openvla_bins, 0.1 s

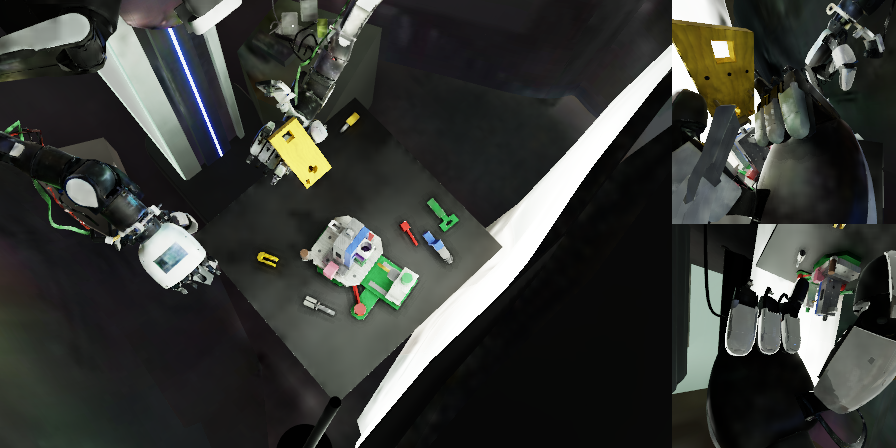R -251 43 1096, 55 -22 81, -54 -83 15, 54, tips 35 114 71, 39 35 78, 22 74 5, 36 74 -9, 47 74 -25. L -70 -129 1057, 55 51 -67, -74 67 -9, 58, tips 43 -114 77, 41 -29 81, 28 -73 16, 41 -70 3, 56 -67 -11. Camera 1244, 0 -27 -96

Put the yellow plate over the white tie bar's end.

128 128 128 128 128 128 163 128 128 128 128 128 128 128 128 128 128 128 128 128 128 128 126 134 136 140 109 133 37 128 128 128 128 128 128 128 128 128 128 128 128 128 128 128
